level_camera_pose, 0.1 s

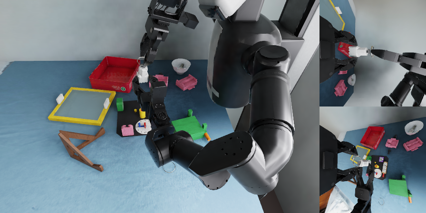R -63 394 685, -38 92 11, 25 22 -94, 47. L -69 473 681, -28 -12 95, 95 9 29, 46. Camera 724, 0 68 73, 100 0 0
R484599421462592511525522406047 L483618420472488595595509529046

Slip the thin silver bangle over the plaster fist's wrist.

R485599420463592512526522406041 L483618420472488595595509529000
